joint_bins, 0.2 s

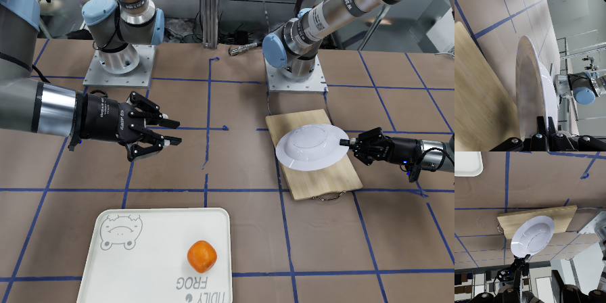R joints 86 -75 89 -81 -39 68, 540 -63 306, -19 80 -56, -98 -16 11, 35. L joints -51 -124 -89 -126 61 92, 460 401 146, -33 -90 -29, -27 -20 94, 4. Camera 814 17 710, -50 6 -87, 2 100 6

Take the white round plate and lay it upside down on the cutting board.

128 128 128 128 128 128 103 133 124 128 125 131 123 0
